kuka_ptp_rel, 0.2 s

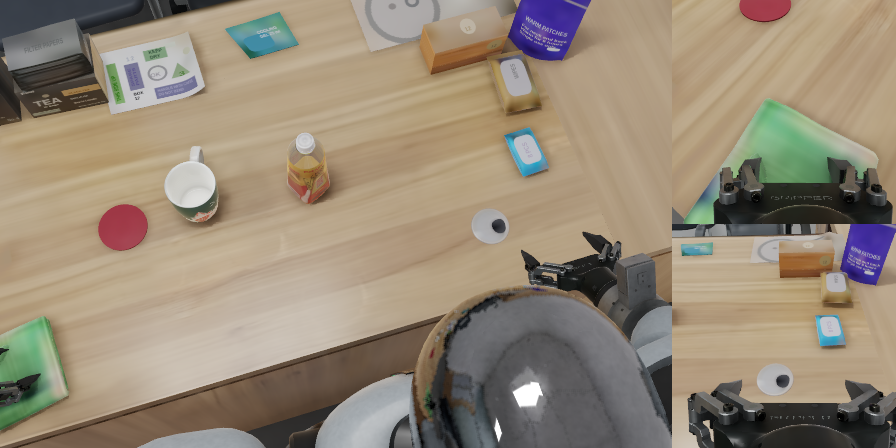R joints -105 -18 -3 142 74 28 44, 298 -285 162, 74 10 -67, 11 -99 -3, 102. L joints 26 1 70 -67 -58 -24 44, 300 580 24, 38 -43 -82, -75 -66 0, 66. Camera -23 119 1288, 34 -7 -94, -19 -98 0

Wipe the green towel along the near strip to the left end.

R: GRIP(101.8)
L: PTP_REL {A1 -1.82, A2 3.30, A3 -2.06, A4 -3.89, A5 1.49, A6 3.02, A7 1.85}
L: GRIP(101.6)
